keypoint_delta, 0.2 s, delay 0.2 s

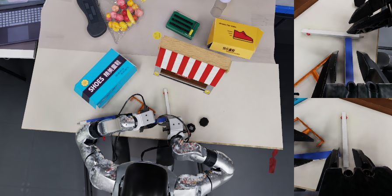R 113 867 77, -8 65 76, 99 -1 12, 27. L 38 865 73, 75 65 15, 21 -1 -98, 35. Camera 919, 1 98 19, 100 -1 0

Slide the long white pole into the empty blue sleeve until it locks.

R501515485504500499495501498 L500500500499501504501501495
